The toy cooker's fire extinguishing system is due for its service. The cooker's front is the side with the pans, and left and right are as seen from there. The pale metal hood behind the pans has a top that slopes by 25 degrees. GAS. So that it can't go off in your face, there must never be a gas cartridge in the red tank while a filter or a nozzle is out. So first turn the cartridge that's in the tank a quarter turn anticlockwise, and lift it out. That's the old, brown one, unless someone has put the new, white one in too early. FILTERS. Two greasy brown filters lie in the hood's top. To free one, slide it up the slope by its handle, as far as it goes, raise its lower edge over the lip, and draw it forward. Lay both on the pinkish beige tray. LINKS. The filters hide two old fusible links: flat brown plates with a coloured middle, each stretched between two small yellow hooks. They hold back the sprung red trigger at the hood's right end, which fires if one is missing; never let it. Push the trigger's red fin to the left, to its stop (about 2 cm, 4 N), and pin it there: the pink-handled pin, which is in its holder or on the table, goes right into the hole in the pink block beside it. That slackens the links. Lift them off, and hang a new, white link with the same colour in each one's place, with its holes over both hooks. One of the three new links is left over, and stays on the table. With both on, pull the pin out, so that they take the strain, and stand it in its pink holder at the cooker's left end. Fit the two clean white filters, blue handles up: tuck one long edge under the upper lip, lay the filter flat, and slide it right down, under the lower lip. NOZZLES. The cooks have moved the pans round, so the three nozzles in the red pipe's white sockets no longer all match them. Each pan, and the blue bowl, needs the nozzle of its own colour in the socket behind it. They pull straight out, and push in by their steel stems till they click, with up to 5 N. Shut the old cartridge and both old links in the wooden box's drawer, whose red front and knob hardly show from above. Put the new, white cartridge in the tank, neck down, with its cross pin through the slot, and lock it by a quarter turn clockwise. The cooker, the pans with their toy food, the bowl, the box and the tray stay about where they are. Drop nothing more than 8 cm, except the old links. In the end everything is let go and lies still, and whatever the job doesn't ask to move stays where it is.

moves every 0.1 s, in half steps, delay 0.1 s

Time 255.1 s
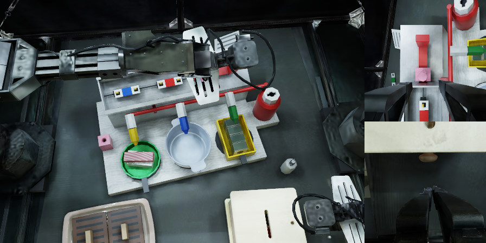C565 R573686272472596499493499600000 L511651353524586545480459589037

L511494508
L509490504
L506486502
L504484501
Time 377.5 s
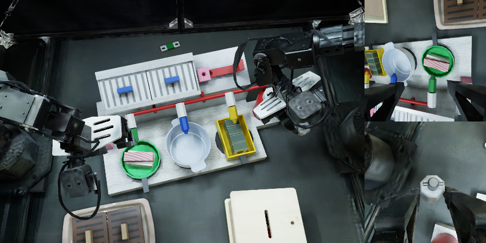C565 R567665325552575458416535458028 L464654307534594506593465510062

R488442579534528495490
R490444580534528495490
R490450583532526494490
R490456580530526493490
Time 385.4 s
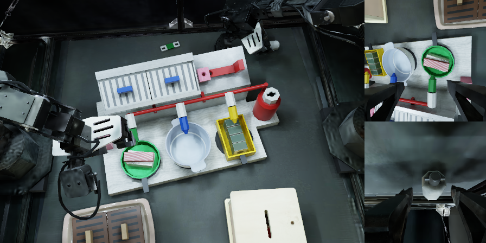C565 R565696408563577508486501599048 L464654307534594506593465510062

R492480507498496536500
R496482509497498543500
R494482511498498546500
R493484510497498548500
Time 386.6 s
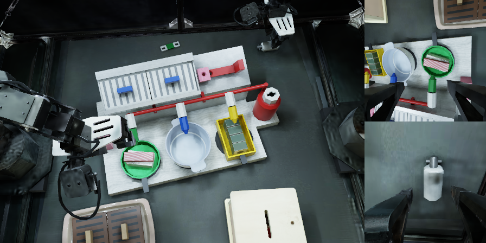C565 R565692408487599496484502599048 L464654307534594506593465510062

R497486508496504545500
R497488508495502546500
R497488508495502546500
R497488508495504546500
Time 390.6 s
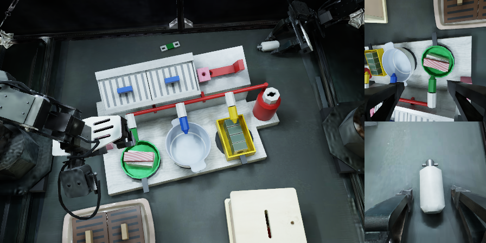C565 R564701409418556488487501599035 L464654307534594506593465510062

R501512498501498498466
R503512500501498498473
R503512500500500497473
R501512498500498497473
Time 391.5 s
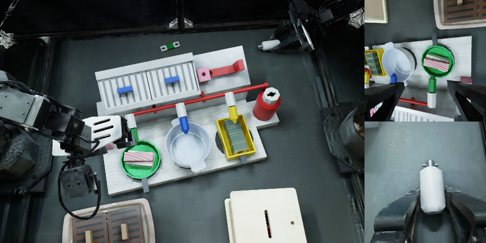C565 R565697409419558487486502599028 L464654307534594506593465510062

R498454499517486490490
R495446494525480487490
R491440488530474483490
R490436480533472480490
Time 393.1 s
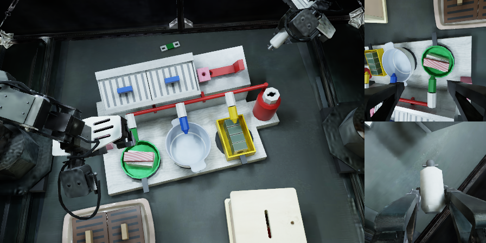C565 R561664386459591506424462554028 L464654307534594506593465510062

R483470452533474480490
R483474450533472480490
R483476450533472480490
R483478447533472480490
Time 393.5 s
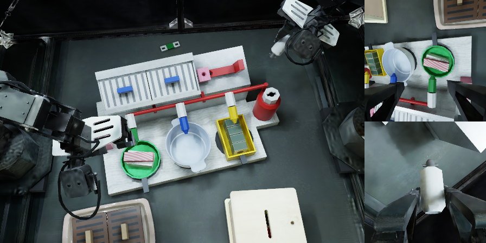C565 R559659376468593518413464534028 L464654307534594506593465510062

R483478450533470480490
R483480447533470480490
R481482448533470480490
R480486447534470478490
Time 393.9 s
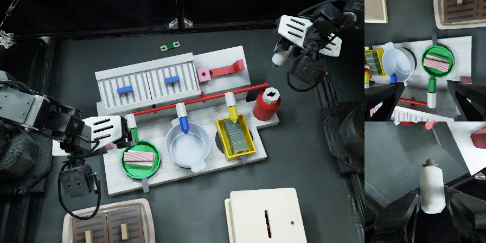C565 R557656367475592529406470515028 L464654307534594506593465510062

R481488445534470478490
R481490448533472480490
R483494457529474482490
R484498465524480485490
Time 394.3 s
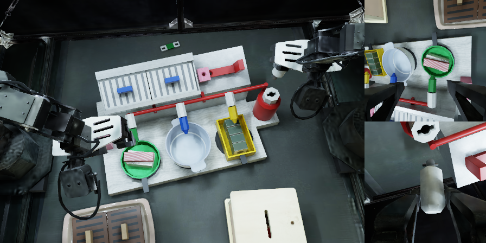C565 R555654358480589542402480495028 L464654307534594506593465510062

R487506475521484489490
R489510479518486489490
R486510482514486491490
R488510486513488492490
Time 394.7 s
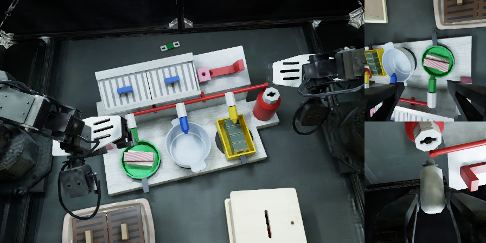C565 R554655353481585549402487485028 L464654307534594506593465510062

R488508486512490494490
R488512489512490494490
R489514492513490492490
R491512496509492494490
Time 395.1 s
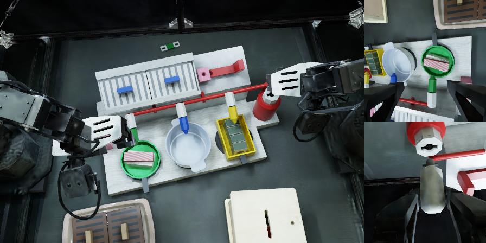C565 R553657352482583553402491480028 L464654307534594506593465510062

R490506497505494496490
R490502500
R490502500
R490502500
R490502500
R490502500
R491502498
R490500500
R490502500
R490500500
R492502501
R490500500
R491502498
R490500500
R488502499504496498490
R487504498505496496490
R487502498505496496490
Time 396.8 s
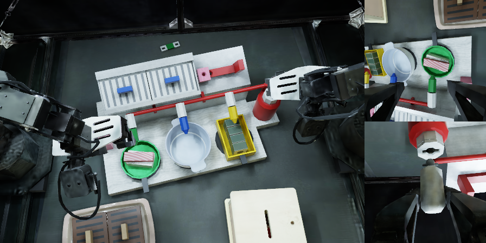C565 R553658351483583554402494479028 L464654307534594506593465510062

R488500496
R488498499
R488498499
R487498498
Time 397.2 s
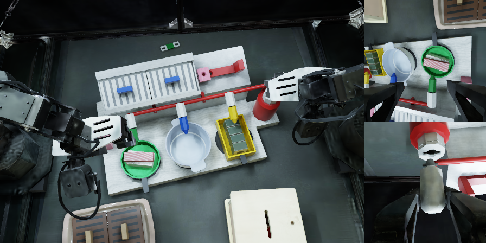C565 R553658351484582554402495479028 L464654307534594506593465510062

R488498499
R487498498
R488498499
R487498498
R488498499
R488498499
R487498498
R487498498
R488498499
R488498499
R487498498
R484498498503494500490
R480498497504494501490
R481498498504496501490
R482498497
R485498496
R485496496
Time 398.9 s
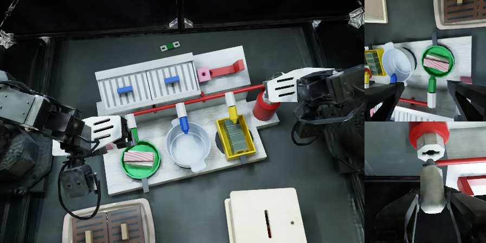C565 R553659351484582555403496478028 L464654307534594506593465510062

R485496496
R485496496
R485496496
R484496498
R482496497
R484496498
R486496499
R486496499
R487496498
R485494496
R484494498
R484502498503496500490
R481510498504496495490
R481514498503496492490
R484516498504496491490
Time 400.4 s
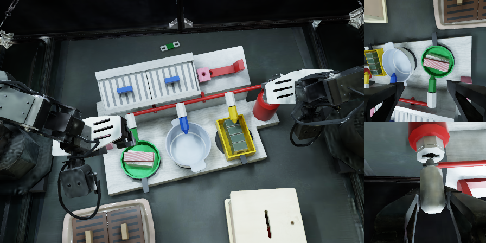C565 R553661351486582555403499478028 L464654307534594506593465510062

R484514498504496495490
R484514498
R486510499
R488512499503498502490
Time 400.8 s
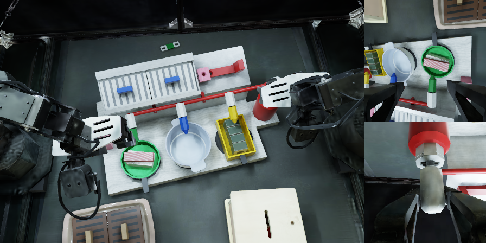C565 R552663351488582555403501477028 L464654307534594506593465510062

R490516500
R488512499
R488508499
R487502500
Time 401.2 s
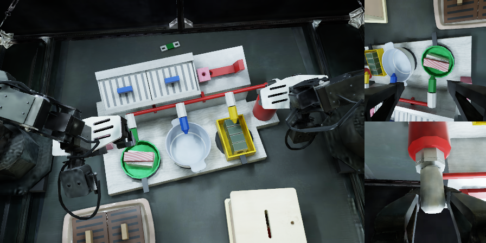C565 R552665351487582556402500478028 L464654307534594506593465510062

R488500499
R488498499
R488498499
R488498499
R488498499
R488500499
R488500499
R488500499
R488498499
R490498500
R488498499
R488498499
R490498500
R488498499
R488498499
R488498499
R494502501499512502490
R499504502498530503490
R500504500496540502490
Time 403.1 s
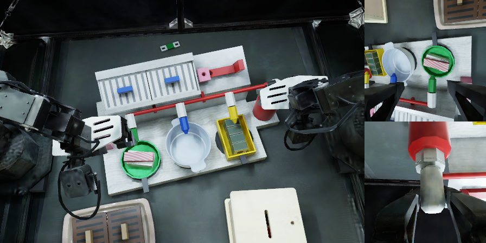C565 R552665351491582557401499485028 L464654307534594506593465510062

R500504500497544500490
R500504500498544499490
R500502500498546499490
R503504500497546500490
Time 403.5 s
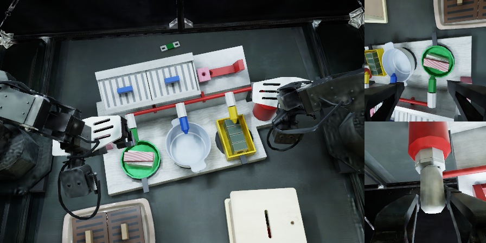C565 R553665351506582557401499511028 L464654307534594506593465510062

R500504500497546500490
R500504500497544500490
R501504498498544499490
R501504498497546500490
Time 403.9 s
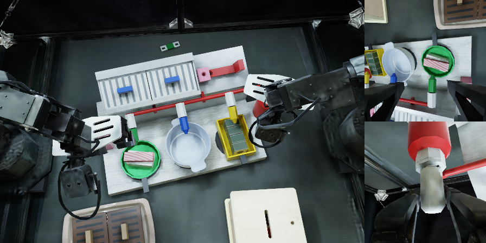C565 R554665351520582554407499537028 L464654307534594506593465510062

R501504498497546500490
R501504498496546499490
R501504498496546499490
R501506498497548500490
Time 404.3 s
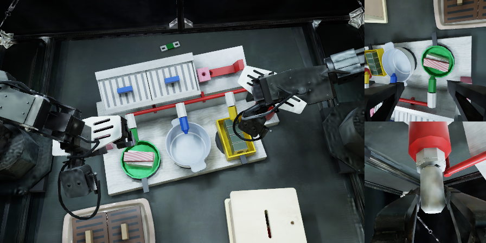C565 R555665351534582546420499560028 L464654307534594506593465510062

R502504497497548500490
R502504497497546500490
R502504497497546500490
R502502497497546500490
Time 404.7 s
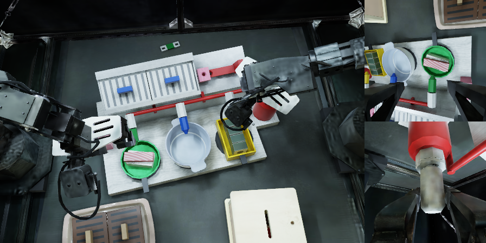C565 R555665350545582536439498579028 L464654307534594506593465510062

R502502497496546499490
R502502497496546499490
R501502496496548499490
R501502496497546500490
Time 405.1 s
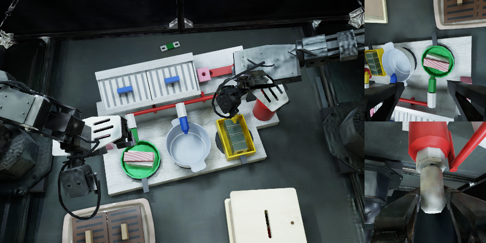C565 R556665350552582522463499593028 L464654307534594506593465510062

R501502496498546499490
R500502497497530498490
R501502498496516499490
R500502500497504500490
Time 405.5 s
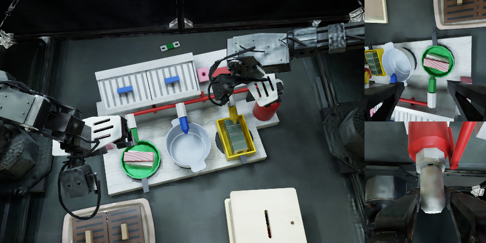C565 R556665349556582512480499598028 L464654307534594506593465510062

R501500498497498500490
hold
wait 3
R500502500500500500522
R501502498500500500522
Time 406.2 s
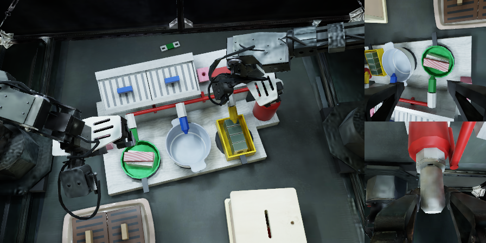C565 R556665349556582512480499598030 L464654307534594506593465510062

R500500500500500500518
hold
hold
hold
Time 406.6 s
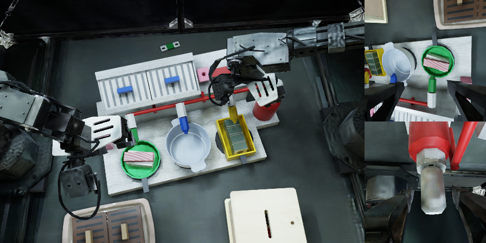C565 R556665349556582512480500598048 L464654307534594506593465510062

hold
R491478498
R487458498
R478442496
R475438496
R478434496500500503514
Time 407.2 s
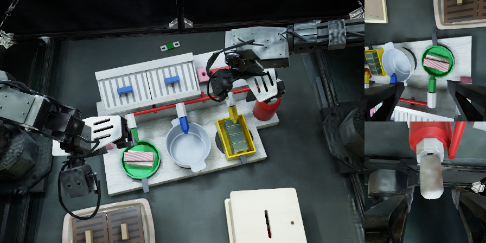C565 R554658349557581511481500598048 L464654307534594506593465510062

R481432495500498503514
R488428496502498504508
R494424498
R498432499
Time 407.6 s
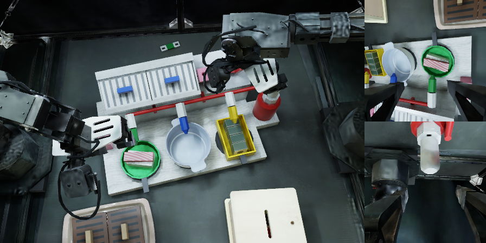C565 R553647348558581511480500598061 L464654307534594506593465510062

R500442500
R500462500
R498476499
R496484499
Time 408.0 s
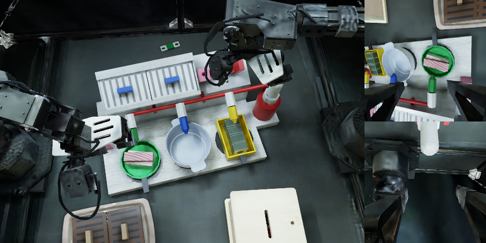C565 R553641348558581511480500598061 L464654307534594506593465510062

R496486499
R497488500
R497488500
R496488499
R496488499
R497488500
R498488499
R498488499
R496488499
R496490499
R498488499
R497488500
R496490499
R498488499
R497488500
R497488500
R496488499
R496488499
R496488499
R498488499
R498488499
R498492499
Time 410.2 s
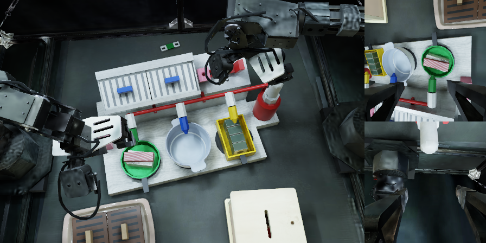C565 R553641348557581512480500598061 L464654307534594506593465510062

done
